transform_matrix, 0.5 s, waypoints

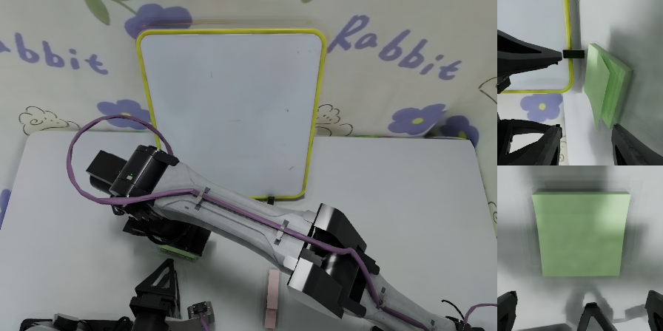R 177 147 73, -16 5 -99, -29 -96 0, 90. L 119 153 59, 92 -13 -37, -37 3 -93, 36. Camera 53 7 728, 38 1 -92, 2 -100 0
right matrix: 0.945 -0.286 -0.161 0.177 -0.282 -0.958 0.046 0.147 -0.167 0.002 -0.986 0.073; gripper: 0.090
left matrix: -0.135 -0.368 0.920 0.119 -0.991 0.029 -0.134 0.153 0.023 -0.929 -0.368 0.059; gripper: 0.036

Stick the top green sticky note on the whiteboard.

right matrix: 0.947 -0.282 -0.155 0.177 -0.278 -0.959 0.047 0.146 -0.162 -0.002 -0.987 0.073
left matrix: -0.132 -0.375 0.918 0.120 -0.991 0.031 -0.130 0.153 0.020 -0.927 -0.376 0.057; gripper: 0.035
